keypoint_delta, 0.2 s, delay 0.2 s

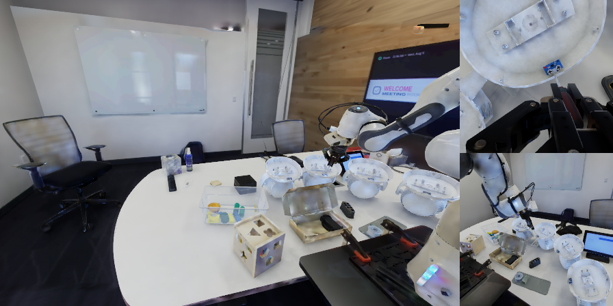R 568 393 940, 6 91 41, 82 19 -53, 14. Camera 655, 1 35 94, 100 -3 0

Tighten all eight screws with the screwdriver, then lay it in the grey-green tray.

R498498498506511475489492521
